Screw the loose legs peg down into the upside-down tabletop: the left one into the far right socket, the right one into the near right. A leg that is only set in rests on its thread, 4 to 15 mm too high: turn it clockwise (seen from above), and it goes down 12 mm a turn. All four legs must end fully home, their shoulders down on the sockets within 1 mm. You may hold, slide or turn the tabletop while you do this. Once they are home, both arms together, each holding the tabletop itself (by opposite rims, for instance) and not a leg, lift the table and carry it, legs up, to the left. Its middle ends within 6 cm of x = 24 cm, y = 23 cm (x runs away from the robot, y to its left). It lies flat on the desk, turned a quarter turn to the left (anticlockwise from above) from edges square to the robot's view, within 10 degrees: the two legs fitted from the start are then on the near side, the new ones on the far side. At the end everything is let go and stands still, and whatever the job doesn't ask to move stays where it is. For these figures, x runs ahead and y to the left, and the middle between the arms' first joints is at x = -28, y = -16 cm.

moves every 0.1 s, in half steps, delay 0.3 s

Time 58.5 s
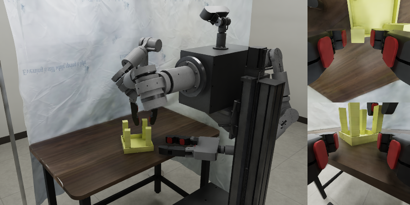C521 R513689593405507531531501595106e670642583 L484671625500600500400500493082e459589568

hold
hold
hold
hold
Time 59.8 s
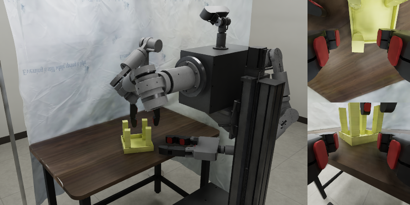C521 R513689593405507531531501595106e670642583 L485670617500600501401500488106e456595566

L408522477
L401524480e441506452
L412534484
L425542485
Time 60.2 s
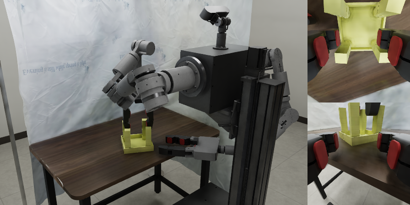C521 R513689593405507531531501595106e670642583 L474672609500600500401500485106e448600559

L452554489
L476564493
L491560498
L498550499
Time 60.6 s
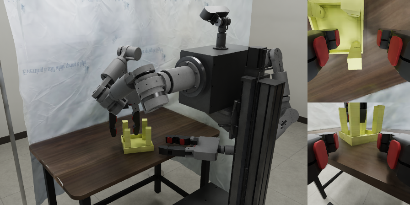C521 R513689593405507531531501595106e670642583 L457679605499600501401499485106e439603549

L500534500
L500522500e515524501
L500510500500498500460e515520505
L500502498498498500460
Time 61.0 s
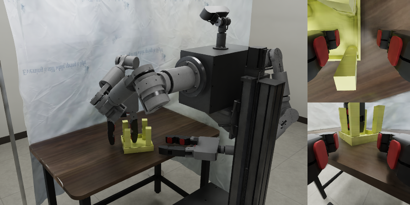C521 R513689593405507531531501595106e670642583 L455690605500600500401500485106e438609545

L500500500500500500460
L500504500500500500460
R499500502500496500500 L500506500500500500494
R497500505500492500500 L500506500500500500475
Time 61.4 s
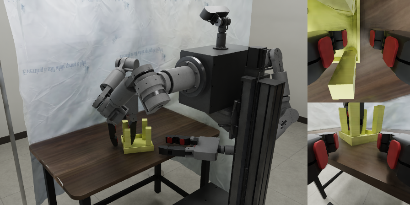C521 R513689593405507531531501595106e670642583 L455693605500600500401500484068e440612545

R497504513500486500500 L500506500
R494500518500482502500 L500506500e511512502
R494502520502480501500 L501504496500494500500e512516499
R494500520502478500500 L502502491500490500498
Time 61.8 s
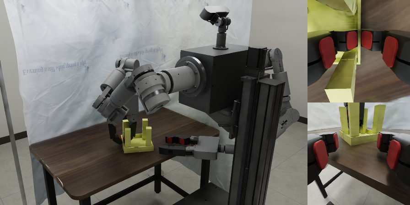C521 R513689594404507528528501596106e672643587 L455693605500600500401500484002e440613545

R495502515502482500500 L506500480500480500498
R498502511502490500500 L507500470500472500498
L508500465500466500498
L508500463500464500498
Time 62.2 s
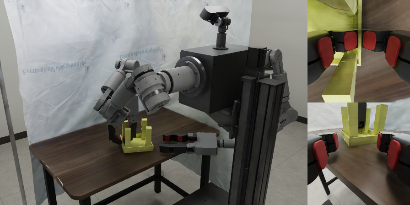C521 R512689598401507516516501599106e678648601 L455694604500600500402500481002e441615545

L508502463500466500498
L506502466500468500498
L505500476500476500498e486500483
L503500485500484500498e478488485
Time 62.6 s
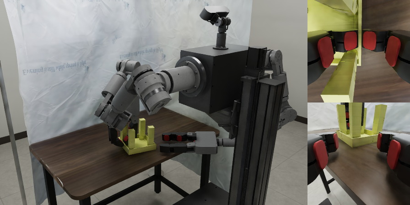C521 R512689599401507512512500599106e679649606 L457694597500600500409500459002e442620542

L500500492500494500498
hold
hold
hold
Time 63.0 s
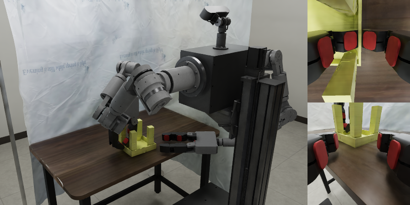C521 R512689599401507512512500599106e679649606 L458695591499600500418499443002e441622538

R492502500
R484504500
R467506500
R454508498
R447508500 Le489488498
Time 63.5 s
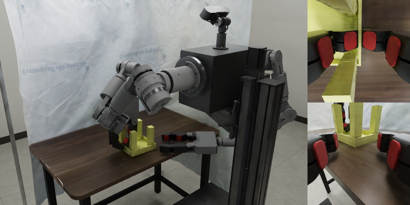C521 R511690599401507512512500599106e679649606 L458695591500600500418500442002e440622537

R442508499 Le487486497
R444508499
R447508500
R461506501
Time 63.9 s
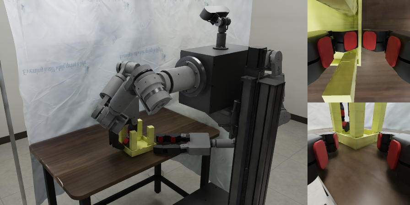C521 R501692599401507512512500599106e670652605 L458695591500600500418500443002e439621537

R475502500
R489500498 L504502499
R496500499 L506504501
L509504502
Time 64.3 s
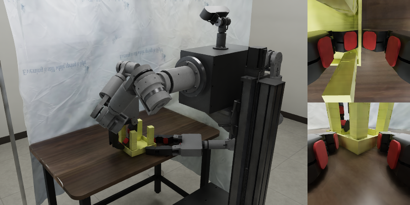C521 R492693599401507512512500599106e661654605 L458694591500600500418500443002e439621537

L511502504
L511502504
L509500504
L504500501
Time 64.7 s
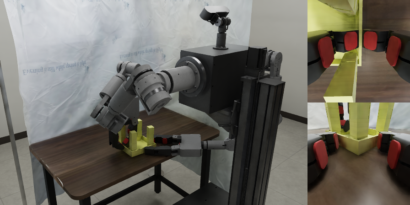C521 R491694599401507512512500599106e660654605 L458695591499600500419499442002e439621537

hold
hold
hold
R500492500 L507496503
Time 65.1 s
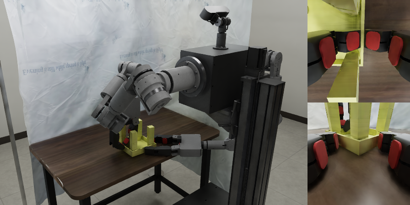C521 R491694599401507512512501599106e660654605 L459695592499600500419499441002e440621538

R500486500 L511490502
R500476500 L511478502
R498466500 L505468503
R488464501 L490466500
R475464500500500498500 L477466499
R458468498 L460470497e462458488
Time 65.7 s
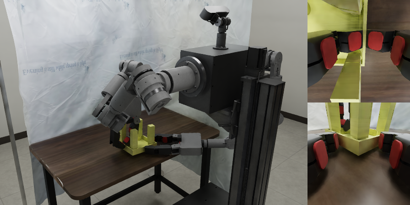C521 R491691598401507511511501599106e661654604 L460692592499600499419499441002e440619539

R446472496500498500500 L448474496500498500499e454452480
R439472496 L444474497
R438472498500498500500 L441474495
R437478496 L439480494
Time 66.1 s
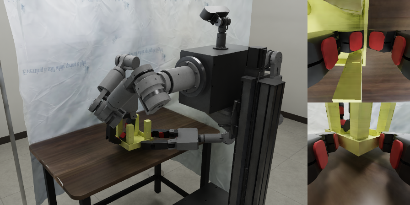C521 R485684598401508511511501599106e659653602 L455686591499600500419499441002e436614539

R436480497500498498500 L437484494500498500499e469464474
R435486495 L437490496e471466474
R433494495499498496500 L437496496
R435502495499498494500 L437506494500498500499
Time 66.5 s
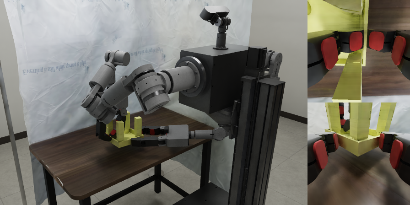C521 R472679597401509509509501600106e648654601 L442681590499600500420499441002e429607535

R436508497501498494500 L437514494
R437514496501500494500 L439520496
R439520496500500492500 L443526495500498500499
R450526495500498490500 L452532495
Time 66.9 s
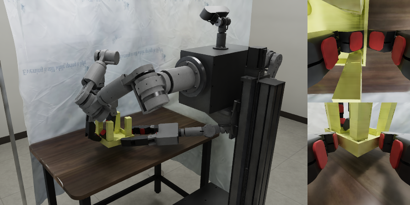C521 R459680596401512508508502600106e636653600 L429681589499600499420499440002e425603530

R458528496500498490500 L460534497
R473528498498500492500 L477536497
R485528499499500494500 L489536498
R496524499499500494500 L498528500
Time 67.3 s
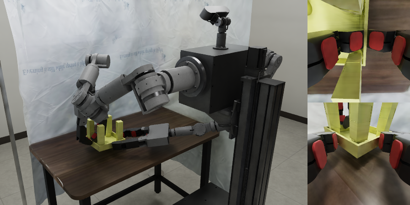C521 R448685595402519507508501600106e624649599 L417687588499600499421499439002e423603526

R498518500 L500520500
R500510500 L500512500
R499504502 L500508500
L491504496
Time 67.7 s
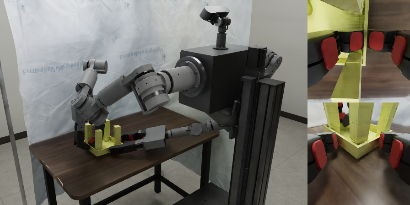C521 R445691595403524507507501600106e619648599 L415693588499600499421499439002e424605524

R500500500 L482500494
L478500493
L478500493
R504500501 L478498495
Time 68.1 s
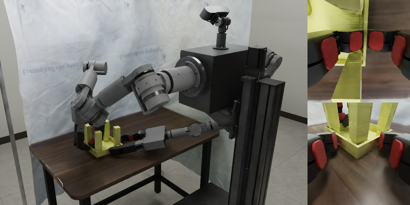C521 R445692595403524507507501600106e618647600 L415694588499600500420499440002e424605524

R506498499 L480498494
R514494499 L485496495
R522496499 L486494495
R526498498 L491492498500498500514
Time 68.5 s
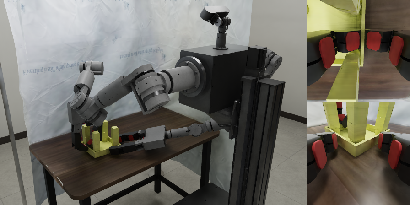C521 R445692596403524507508501600106e618648600 L411695587499600499420499440002e423605523

R528496497 L496490499500498500511
R550490496 L498484500500498500540
R570486494 L498480500500498500540
R578490492 L500474500500500500540
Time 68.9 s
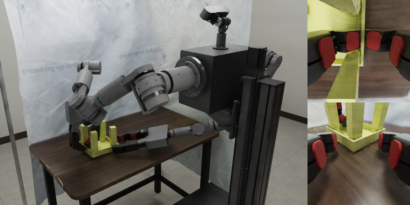C521 R449690596403523508508502600106e625649598 L408693586499600499420499440011e422603523

R578488492 L500470500500500500540
R558490494 L498448500500498500535
R538496495 L498426500500498500517
R518500498 L499408502
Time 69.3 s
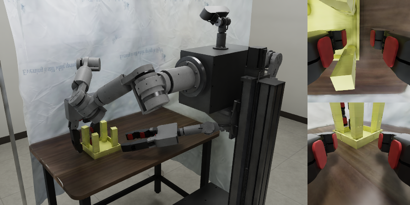C521 R461687595403523508508501600106e637650595 L408690586500600500420499440072e422601523

R506500499 L500402500
L498406500
L500414500
L500438502
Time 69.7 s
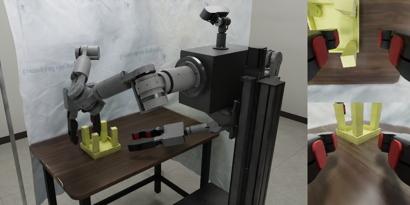C521 R470685594403524507508502600106e646650592 L408673586500600500420500440106e421592526

L500460500
L498482500e504500509
L500496500e504510507
hold
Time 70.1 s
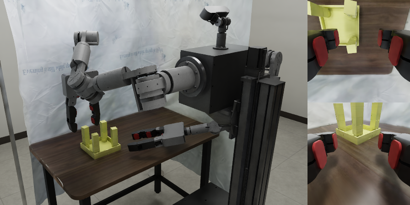C521 R470685594403524507508502600106e646650592 L408658586499600500421500439106e421583530

hold
hold
hold
hold
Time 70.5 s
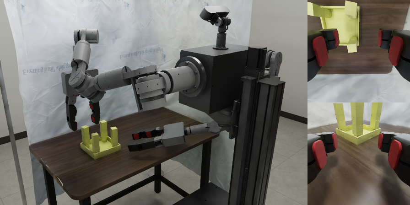C521 R470686594403524507508501600106e646650592 L408657587500600500421500439106e422583531

hold
hold
hold
hold
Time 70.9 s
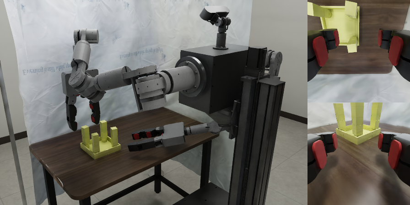C521 R470685594403524507508501600106e646650592 L408657587500600500421500439106e422583531

hold
hold
hold
hold
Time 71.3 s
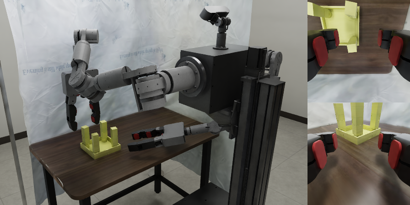C521 R470685594403524507508501600106e646650592 L408657586500600500421500439106e422583531

hold
hold
hold
hold
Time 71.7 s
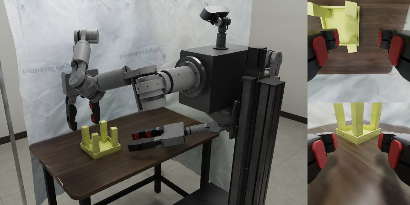C521 R470685594403524507508501600106e646650592 L408657586500600500421500439106e422583531

done
